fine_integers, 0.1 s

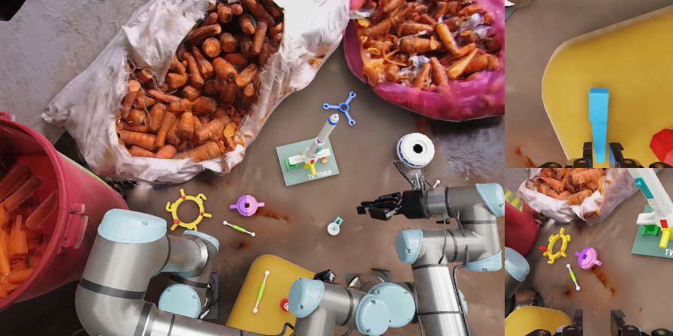R 265 -222 274, 2 75 -66, 47 -59 -66, 28. L 52 -54 223, 10 31 -95, -74 66 13, 18. Camera 139 92 1265, 24 0 -97, 0 -100 0
26548,-22158,27354,-22379,-5530,-2823,2806,5173,-5426,22260,-11584,26580,3578,1832

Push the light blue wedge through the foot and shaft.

26575,-22169,27361,-22387,-5532,-2835,2834,5326,-5169,21442,-11611,26696,3631,0
